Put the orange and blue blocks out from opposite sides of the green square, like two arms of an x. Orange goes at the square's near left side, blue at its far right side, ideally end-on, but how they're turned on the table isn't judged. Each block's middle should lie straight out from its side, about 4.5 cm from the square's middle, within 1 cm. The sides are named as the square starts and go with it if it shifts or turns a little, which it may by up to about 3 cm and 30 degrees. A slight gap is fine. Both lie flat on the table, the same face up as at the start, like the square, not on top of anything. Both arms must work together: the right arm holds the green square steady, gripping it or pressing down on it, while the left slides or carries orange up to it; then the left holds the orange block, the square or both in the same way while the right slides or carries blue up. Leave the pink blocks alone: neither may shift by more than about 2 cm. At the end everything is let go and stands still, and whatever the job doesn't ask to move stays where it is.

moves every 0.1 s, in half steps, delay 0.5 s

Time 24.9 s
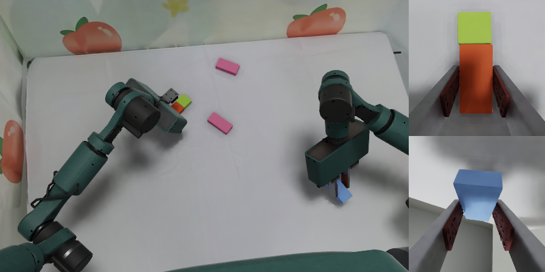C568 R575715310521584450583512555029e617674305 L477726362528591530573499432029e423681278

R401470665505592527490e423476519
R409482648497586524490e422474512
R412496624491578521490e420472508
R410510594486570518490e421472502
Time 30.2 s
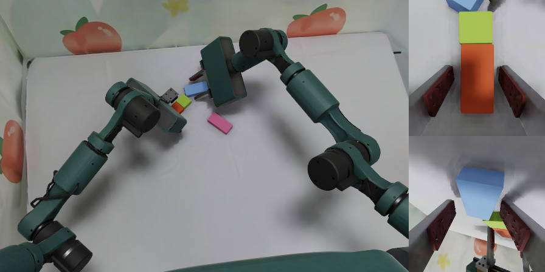C568 R492724379439579504526525407044e565657309 L477726362528591530573500432045e423681279

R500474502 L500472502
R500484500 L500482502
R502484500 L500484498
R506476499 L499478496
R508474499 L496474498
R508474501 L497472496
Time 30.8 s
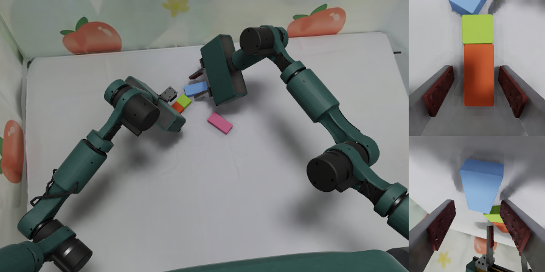C568 R492721379439579503526524407044e564657309 L476723362527592530573500432045e423680279

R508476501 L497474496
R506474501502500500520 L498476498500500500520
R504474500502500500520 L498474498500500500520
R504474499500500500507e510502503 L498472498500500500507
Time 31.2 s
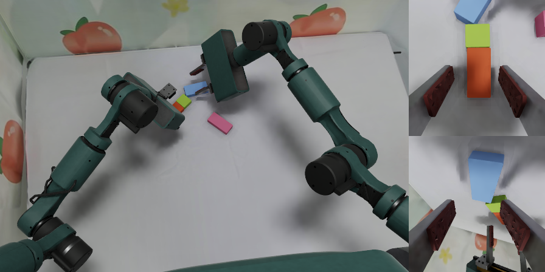C568 R492716379439579503526524407044e564658308 L476719362527592530573500432045e423679280

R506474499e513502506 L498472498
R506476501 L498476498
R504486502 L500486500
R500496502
